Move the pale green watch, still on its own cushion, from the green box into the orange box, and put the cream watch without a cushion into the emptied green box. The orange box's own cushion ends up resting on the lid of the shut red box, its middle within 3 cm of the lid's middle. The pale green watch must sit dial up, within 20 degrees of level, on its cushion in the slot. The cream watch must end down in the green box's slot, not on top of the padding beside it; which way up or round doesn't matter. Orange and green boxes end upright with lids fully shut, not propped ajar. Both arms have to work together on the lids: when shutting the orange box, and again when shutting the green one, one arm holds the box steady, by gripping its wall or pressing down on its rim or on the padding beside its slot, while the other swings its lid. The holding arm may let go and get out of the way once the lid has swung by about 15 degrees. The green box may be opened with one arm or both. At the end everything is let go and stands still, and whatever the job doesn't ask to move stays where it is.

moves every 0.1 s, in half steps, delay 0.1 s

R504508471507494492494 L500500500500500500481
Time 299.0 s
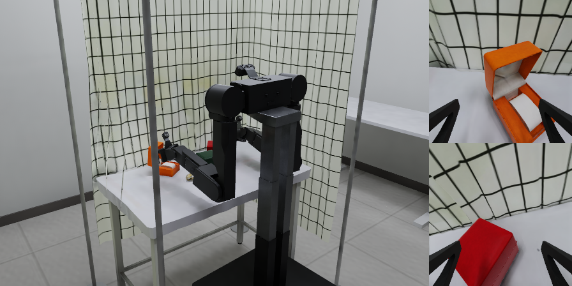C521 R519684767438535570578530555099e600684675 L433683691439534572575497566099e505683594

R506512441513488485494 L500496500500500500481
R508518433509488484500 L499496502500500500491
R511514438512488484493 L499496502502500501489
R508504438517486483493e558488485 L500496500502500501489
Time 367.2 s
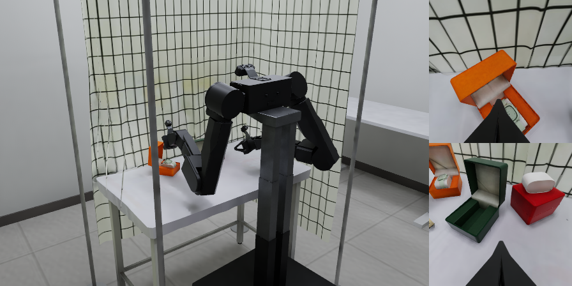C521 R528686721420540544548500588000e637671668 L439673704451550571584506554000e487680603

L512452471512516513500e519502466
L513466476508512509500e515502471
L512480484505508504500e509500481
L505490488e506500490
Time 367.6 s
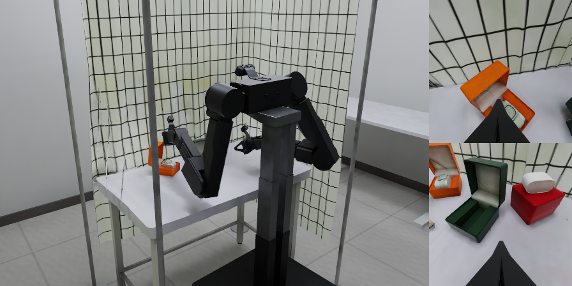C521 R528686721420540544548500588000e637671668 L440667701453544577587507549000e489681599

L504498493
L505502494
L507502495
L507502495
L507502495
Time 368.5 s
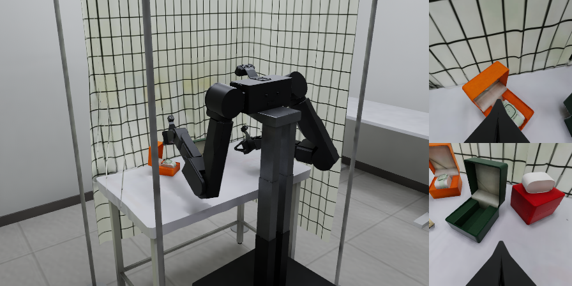C521 R528686721420540544548500588000e637671668 L441667700454544577587508548000e490681598

L499506502499502502500e501500498
L495520503496506502500e500500497
L490542505492512501500e501500496
L486568504487518499500e500500494
L483584498486522498500e498498493
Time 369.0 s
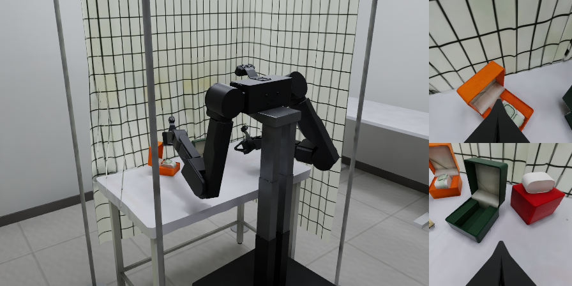C521 R528686721420540544548500588000e637671668 L441671702461544581592512537000e490681597

L484592491487524494500e498498493
L489596485488526490500e500498494
L496594480491526486500e500500494
L500586476495524485500e498498496
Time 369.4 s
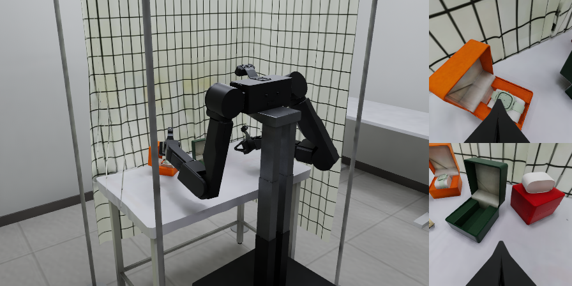C521 R528686721420540544548500588000e637671668 L442687700482550585598510515000e490680596

L502572473498522485500e498498496
L504560474499518486500e497500497
L503544479501514487500e497500500
L499528486499508492500e496500502
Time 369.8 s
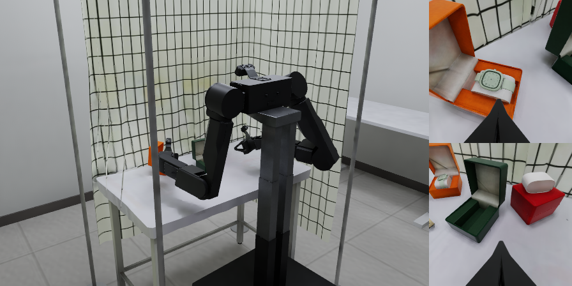C521 R528686721420540544548500588000e637671668 L445698695502550587600501498000e490680594

L494514495e497500503
L496506502
L496504502
L496504502
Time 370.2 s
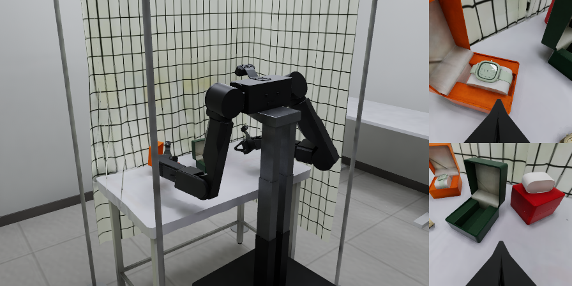C521 R528686721420540544548500588000e637671668 L445698694502550587600500497000e490680594

L497504503
L497502503
L496500505
L497500503
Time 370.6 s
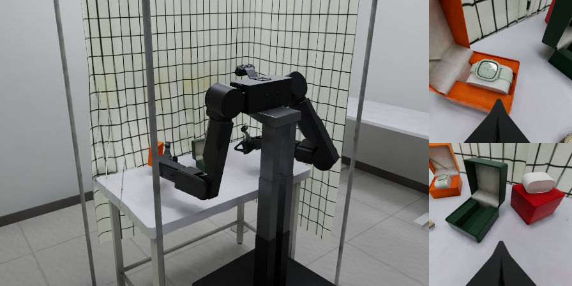C521 R528686721420540544548500588000e637671668 L445699694502550587600499498000e490680594

hold
hold
R494500500e496504505
R473502500495498503500e480514517
R439502497491496508500e456526533
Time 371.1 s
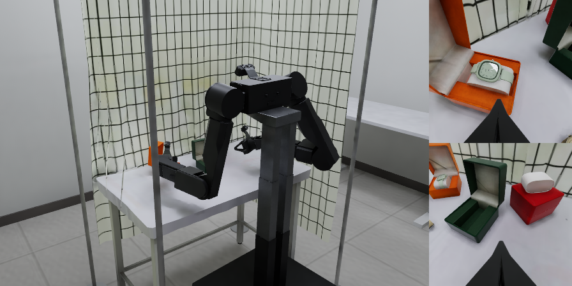C521 R527687721420541543548501588000e635672671 L445699694502550587600500498000e490680595

R403498498488492514500e429540555
R373492490484488515500e404544568
R354492482484484512500e386542579
R335482473484480512500e369534593
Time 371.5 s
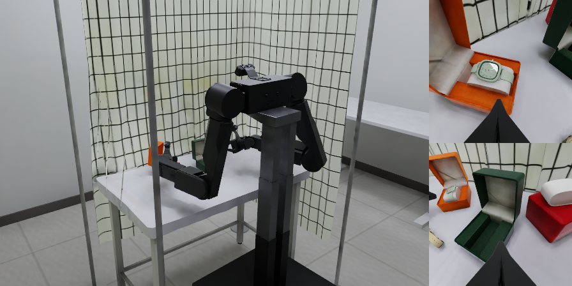C521 R501685720413537532540516590000e616678686 L444699694502550587600500498000e490680595

R329476468486476507500e357520601
R327468458492472503500e347502606
R332462455496472499500e343482607
R343462451501472493500e344460606
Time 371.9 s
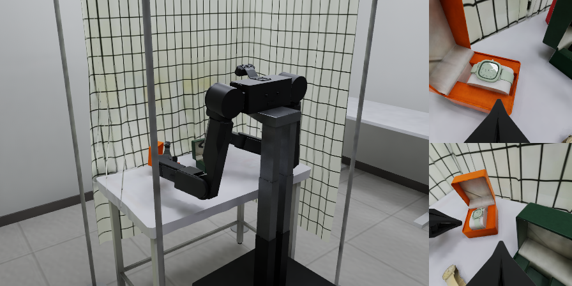C521 R472679715409537517526522594000e592678704 L444699694502550587600500498000e490680595

R358462453508474488500e350442600
R375466461513476485500e359428589
R393470471516480485500e373418575
R414476483520486483500e390414563
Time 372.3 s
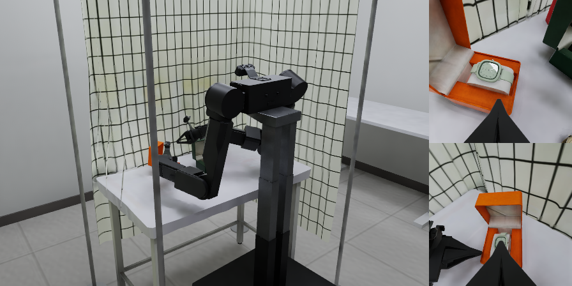C521 R447671708411544505513514598000e565666722 L444699694502550587600500498000e490680595

R430480492520490483500e407418549
R444484497517494486500e426428536
R460488500512496489500e445444524
R479494497508496494500e468466512
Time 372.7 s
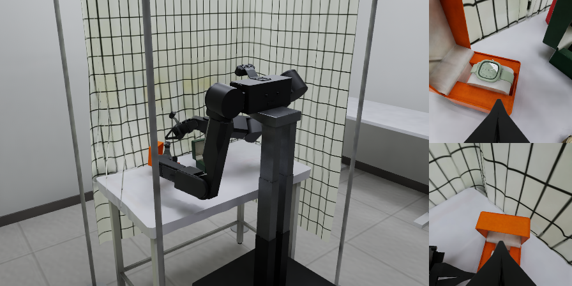C521 R437667709415552507509501600000e550653731 L444699694502550587600500498000e490680595

R490500496e485486502
R495502490
R495502490
R495498490
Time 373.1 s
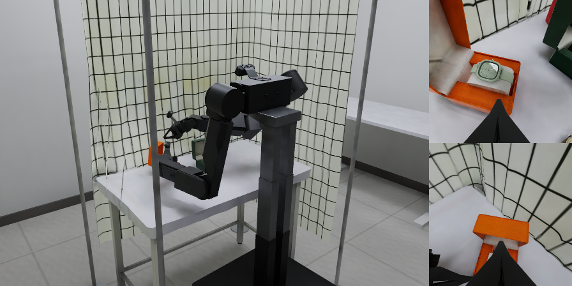C521 R436667710416553508509499600000e548650732 L444699694502550587600500498000e490680595

R497500492
R495498490
R495498493
R495496496
hold
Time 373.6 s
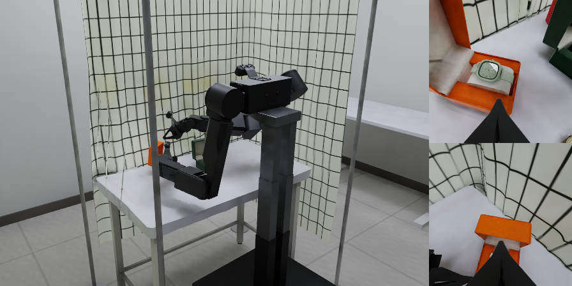C521 R435667709416553508509500600000e547650732 L444699694502550587600500498000e490680595

hold
R490510512
R479514524
R477516533
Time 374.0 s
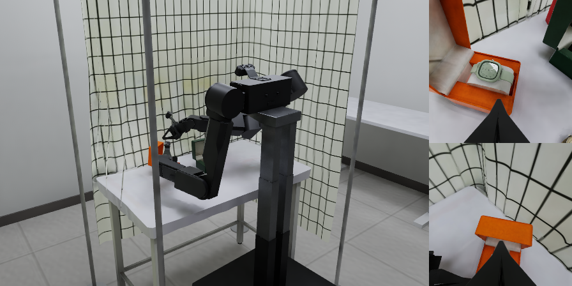C521 R433669710416553506507500600000e546650732 L444699694502550587600500498000e490680595

R486508525
R489504519
R488504516
R487502521
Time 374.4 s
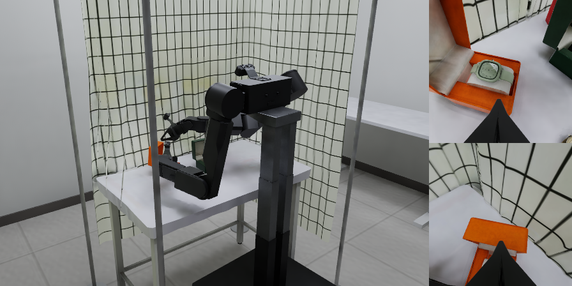C521 R431671713416554507508499600000e545648732 L444699694502550587600500498000e490680595

R489502519
R489500519
R490502515
R490502518
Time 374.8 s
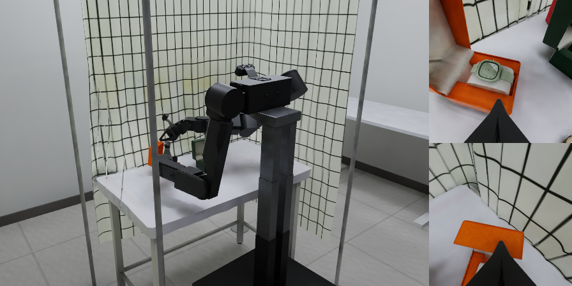C521 R429673715416554507508499600000e544647732 L444699694502550587600500498000e490680595

R493500515
R495496509
R496494505e496490505
R497494503e496492505
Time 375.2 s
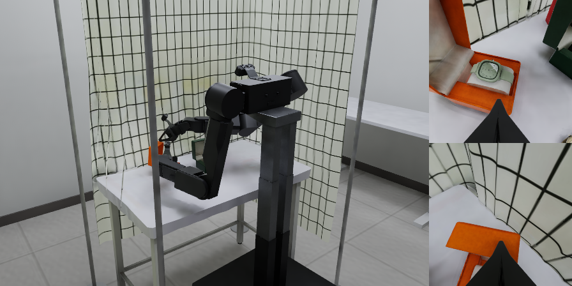C521 R428673716416554507509501600000e543647733 L444699694502550587600500498000e490680595

R499494504
R502500504
R503502503
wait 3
R502500504
hold
hold
R499506502 L505512507
R497510503 L510524516
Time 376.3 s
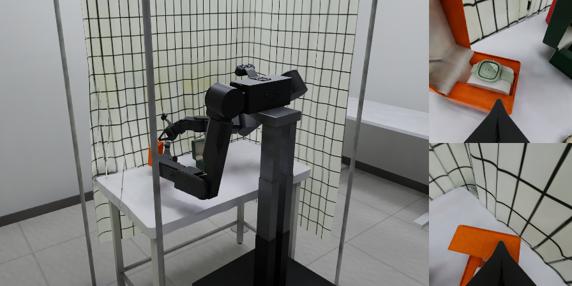C521 R428672717415553507508500600000e543646733 L444700694501550587600501498000e490680595

R496514505 L512530516
R495516509 L518528519
R496518507 L515524513
R496518502 L513528509
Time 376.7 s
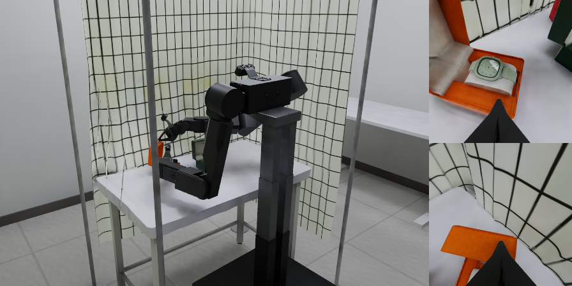C521 R427674719415553508509499600000e543646733 L444703697501548588600502498000e490680596

R496518499 L513530503497502495500
R494518495 L514532499494502492500
R497520492 L515530498492500493500
R497526492 L514528496494500495500
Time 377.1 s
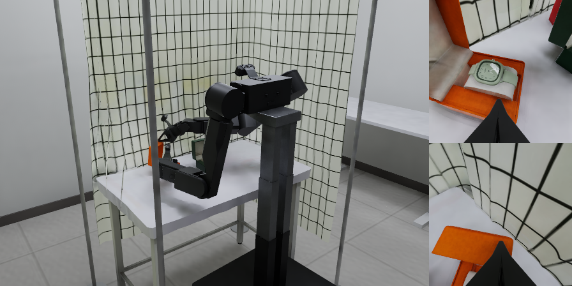C521 R426675720414551508509499600000e542646733 L444703698501547588600502498000e489680596

R499524492 L514528496494500495500
R504526490497500495500 L514528496494500495500
R513526488498500493500 L515528495494500495500
R522524487498500493500e510504504 L515528495494500495500
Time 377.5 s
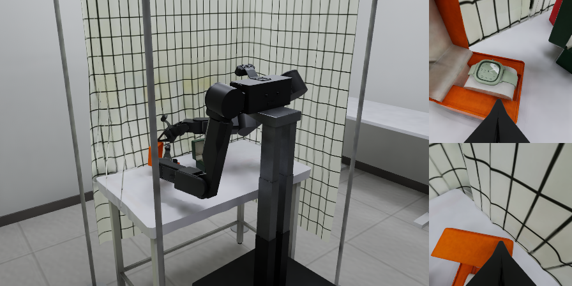C521 R426675720414551509509499600000e543646733 L444703698501547588600502498000e489680597

R534526479e522510508 L515528495494500495500
R544528477 L515528495494500495500
R551532478 L515528495494500495500
R552534479 L515528495494500495500
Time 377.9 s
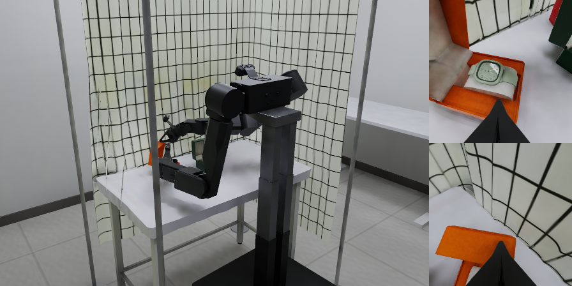C521 R431675717414551509510500599000e546647734 L444703698501547588600502498000e489680597

R554538478 L515528495494500495500
R554540478 L515528495494500495500
R550538480 L514522493494500495500
R543536481 L512516492494500495500
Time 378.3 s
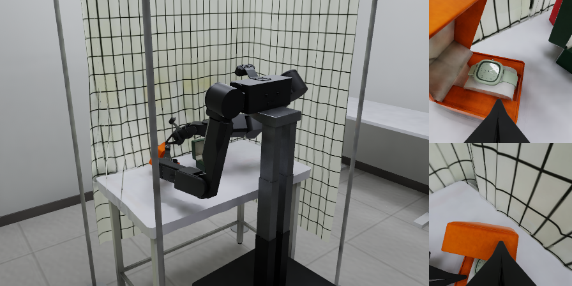C521 R439678714414551508510500600000e553651735 L444703698501548588600501498000e489680596

R536534486 L509498484495500496500
R533530486 L504482474
R529530488 L496478449
R526532491 L484478430
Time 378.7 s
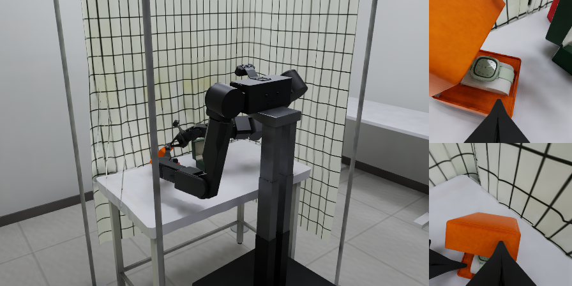C521 R443681713415552508509500600000e556653735 L446702695504550587600497497000e490680594

R525528493 L474478427
R525532493 L471476424500498506500
R525534493 L478472428
R525534493 L478476428
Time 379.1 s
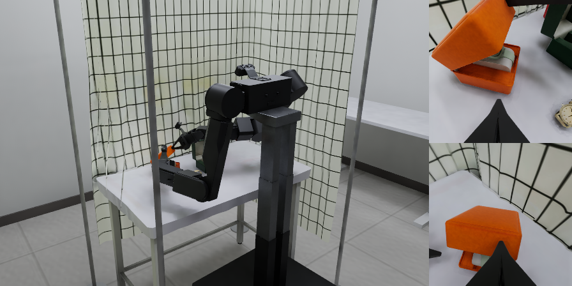C521 R446684712415553508509500600000e559655734 L442700679504550587600497498000e490678584

R528540492 L482480447
R531544492 L488482468
R533550492 L495482485
R532550493 L495486490
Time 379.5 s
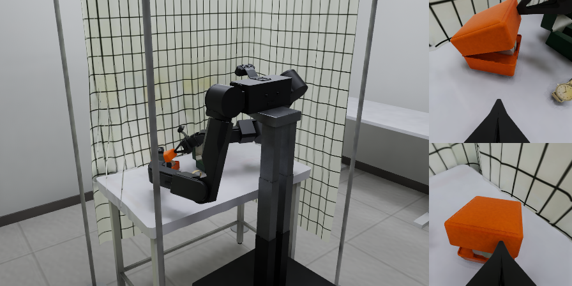C521 R450690710415553508509500600000e562657734 L440699674503550587600497498000e490676580

R534536498 L495486493
R538522502 L495486493
R546512493501490498514 L495486493
R549506477501480496509 L495486493
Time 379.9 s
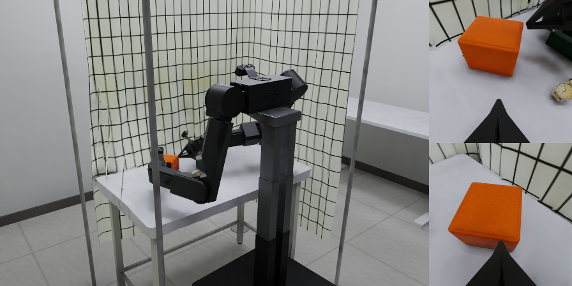C521 R457694709416554504505499600005e568659735 L440698674503550587600498498000e490676579

R551504465501470493517 L497490495
R551502457499464492510 L500496497
R551502460501464490518
R546494466504464493513
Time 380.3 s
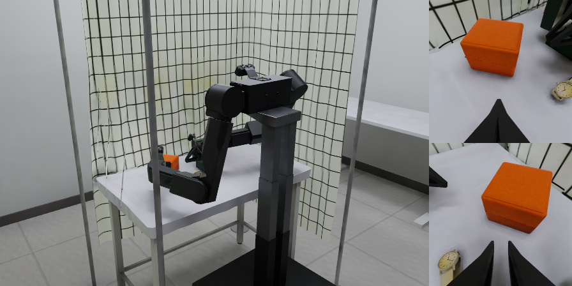C521 R466696700420558485482501598023e573656739 L439697674502550587600499498000e489676579

R540492469502468494519
R538498472502474494514
R532500478502478494508
R521500491501486496500
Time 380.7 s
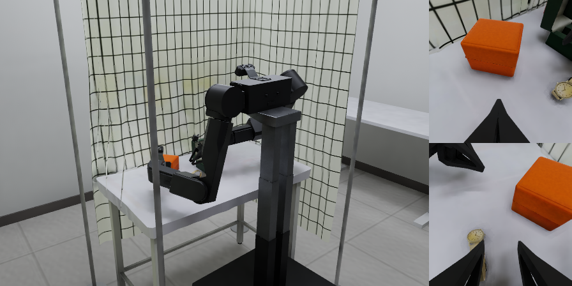C521 R473696692427561470462501593041e575652743 L439697673502550587600499498000e489676578

R515498498503490497513
R518500494503490497513
R521500491501488496507
R519500493501490496500
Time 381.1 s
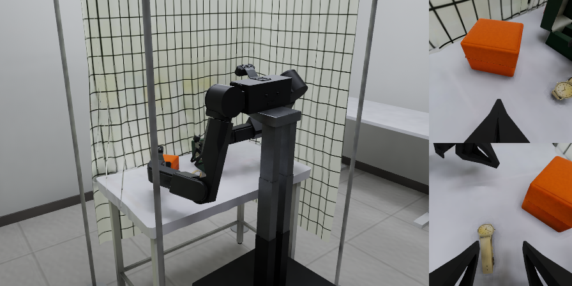C521 R476696690430563465455501589053e575650745 L439697673502550587600499498000e489676578

R514498496503492497500
R517500493501490498500
R517500493501490498500
R514502499503494497500
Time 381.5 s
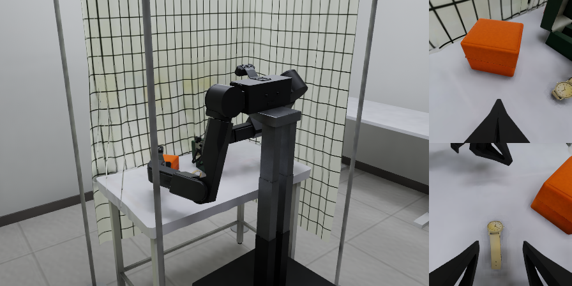C521 R478696688434564461450500586053e575649746 L439697673502550587600499498000e489676578

R507498504
R505498504
R506500505
R507500504
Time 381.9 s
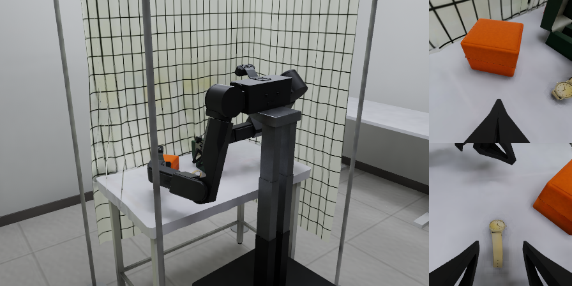C521 R478695688434564461449500586053e575648746 L439697673502550587600499498000e489676578

R507500504
R505500504
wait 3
R492524485498492499500
R484550470497486500500
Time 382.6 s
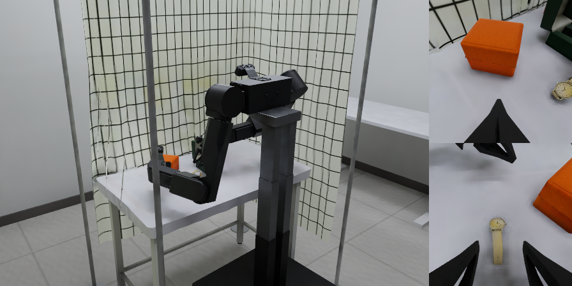C521 R479696687436564458445500584053e574648746 L439697673502550587600499498000e489676578

R477554480500492497500
R479544482
R482538484
R486538488
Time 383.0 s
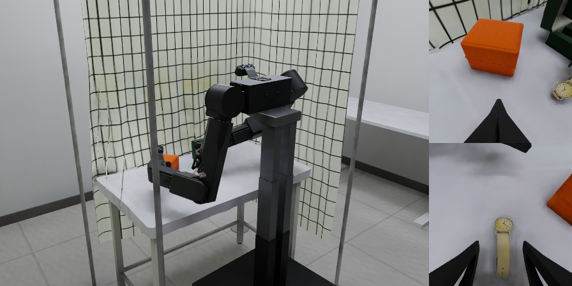C521 R477704686437564456443501582053e571649744 L439697673502550587600499498000e489676578

R489532488
R495520485
R496514483
R493508483499498502495
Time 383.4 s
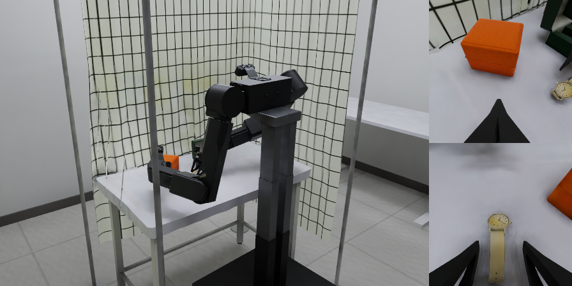C521 R476707686438565457443501582053e569650743 L439697673502550587600499498000e489676578

R493506483499498502495
R495506485499498502492
R494506482499498502492
R496504486500498500492
